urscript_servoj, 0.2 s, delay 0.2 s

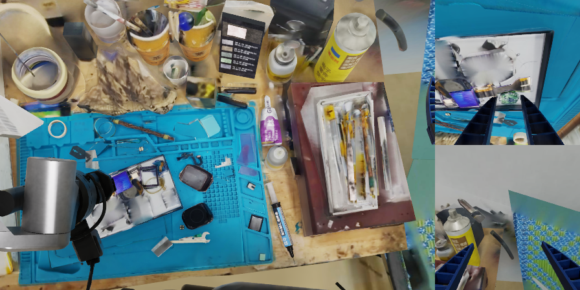R joints 10 -17 -26 -122 112 -46 47, 439 -325 247, 94 25 -24, 26 -97 3, 102. L joints -58 76 -99 -127 -145 -56 -21, 243 280 18, 16 7 -98, -40 92 0, 36. Camera 159 28 1027, 19 2 -98, 9 -100 0
servoj([0.1822, -0.2996, -0.4558, -2.1311, 1.9569, -0.8043, 0.8152]) # right
rq_move(0) # right
servoj([-1.0087, 1.3284, -1.7305, -2.2189, -2.5309, -0.9820, -0.3679]) # left
rq_move(165) # left

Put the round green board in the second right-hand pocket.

servoj([-0.9646, 1.3309, -1.6982, -2.2196, -2.5505, -0.9820, -0.3168]) # left
